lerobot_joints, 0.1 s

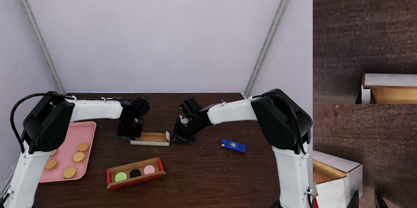R joints 35 119 76 -20 -21 43, 351 -82 20, 13 53 -84, -1 -84 -54, 21. L joints -42 128 96 -47 -12 -37, 371 113 18, 28 3 -96, -6 -100 -4, 8. Camera -161 -2 665, 77 0 -64, 0 -100 0
{"right_j1.pos": 35.0, "right_j2.pos": 119.0, "right_j3.pos": 75.6, "right_j4.pos": -19.8, "right_j5.pos": -21.5, "right_j6.pos": 42.8, "right_grip.pos": 22, "left_j1.pos": -41.6, "left_j2.pos": 127.8, "left_j3.pos": 96.0, "left_j4.pos": -46.7, "left_j5.pos": -11.6, "left_j6.pos": -37.1, "left_grip.pos": 9}

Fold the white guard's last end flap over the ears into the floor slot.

{"right_j1.pos": 38.2, "right_j2.pos": 121.9, "right_j3.pos": 84.4, "right_j4.pos": -30.1, "right_j5.pos": -14.5, "right_j6.pos": 44.4, "right_grip.pos": 21, "left_j1.pos": -41.8, "left_j2.pos": 127.6, "left_j3.pos": 95.7, "left_j4.pos": -46.1, "left_j5.pos": -10.1, "left_j6.pos": -36.8, "left_grip.pos": 0}
